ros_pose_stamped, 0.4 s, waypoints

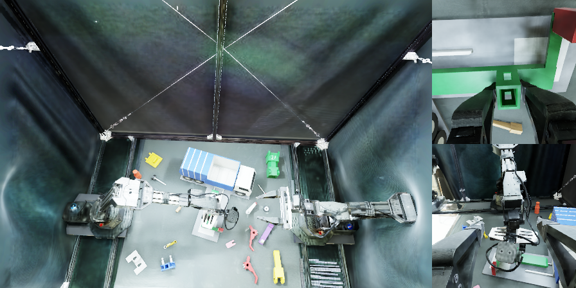R -4 -173 312, -1 100 1, 100 1 -1, 63. L 20 16 46, 0 3 -100, -97 24 0, 26. Camera -218 11 1257, 44 -2 -90, 3 -100 3
right_pose: {position: {x: -0.0035, y: -0.1734, z: 0.3117}, orientation: {x: -0.500, y: -0.495, z: -0.497, w: 0.507}}
right_gripper: {position: 0.0632}
left_pose: {position: {x: 0.0198, y: 0.0157, z: 0.0459}, orientation: {x: -0.614, y: 0.789, z: 0.011, w: 0.011}}
left_gripper: {position: 0.0261}

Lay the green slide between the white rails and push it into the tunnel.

left_pose: {position: {x: 0.0222, y: 0.0028, z: 0.0491}, orientation: {x: -0.613, y: 0.790, z: 0.000, w: 0.003}}
left_gripper: {position: 0.0000}
